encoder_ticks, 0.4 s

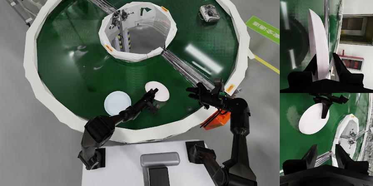R joints -19 67 -57 47 66 16, 292 -232 255, 57 52 -64, 47 44 77, 35. L joints -49 116 -55 -1 -38 91, 375 -90 91, 67 -69 -27, 19 -20 96, 23. Camera 25 31 921, 38 -2 -93, -5 -100 0
1830,2811,1404,2586,2794,2231,35,1494,3370,1423,2033,1610,3083,23

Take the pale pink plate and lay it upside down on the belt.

1830,2811,1404,2586,2794,2231,35,1495,3353,1377,2030,1789,3090,53
